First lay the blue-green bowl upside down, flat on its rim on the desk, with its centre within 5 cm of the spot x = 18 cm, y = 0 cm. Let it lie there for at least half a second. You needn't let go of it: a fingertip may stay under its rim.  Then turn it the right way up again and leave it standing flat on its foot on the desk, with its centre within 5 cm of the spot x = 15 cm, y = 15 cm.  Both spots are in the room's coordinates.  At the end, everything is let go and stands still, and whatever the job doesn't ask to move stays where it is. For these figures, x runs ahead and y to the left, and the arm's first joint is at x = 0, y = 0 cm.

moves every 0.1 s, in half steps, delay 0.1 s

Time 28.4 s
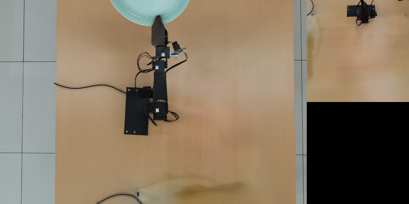C587 R497636303501491600520598508005

R499470490518500501496
R499470490518500503496
R500478494514500501496
R500488498508500501496
R500494498
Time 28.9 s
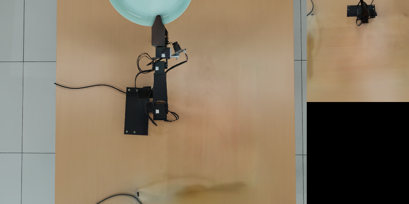C587 R497633303501486599520597514005

R500494498
R500496498
hold
hold
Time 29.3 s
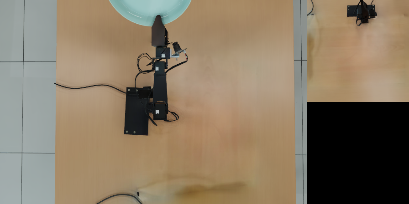C587 R497632302501484599520597515005

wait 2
R488512495492492506496
R475522492485484515496
R469534488473480516496
R469544484465480514496
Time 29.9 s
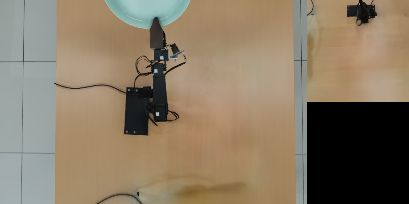C587 R495633301496488599511599513005

R467546480464480504496
R467546478464478496496
R468546476464478494496
R470544474463478492496
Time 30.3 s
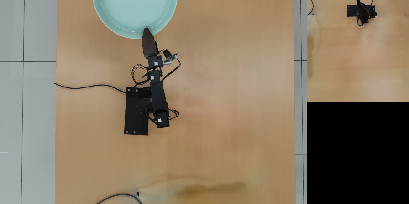C587 R488642296483511598507599490005

R472542472465478490496
R472542472465478490496
R474542470465478488496
R476542467465478488496
